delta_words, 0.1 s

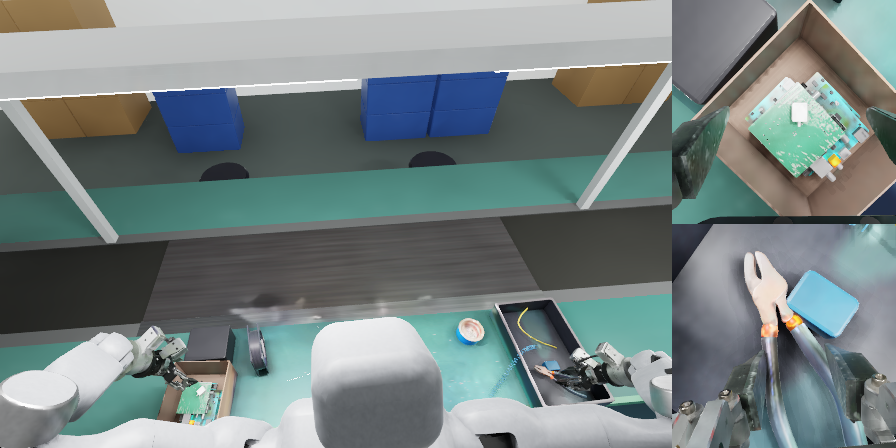R 715 1195 415, -27 92 27, 70 -1 72, 42. L -458 1029 384, 24 94 24, 71 0 -70, 88. Camera 1228, -2 73 69, 100 2 0

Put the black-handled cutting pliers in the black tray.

R right 2 down 12 near 3 tipaway 0 close 42 L right 0 open 1
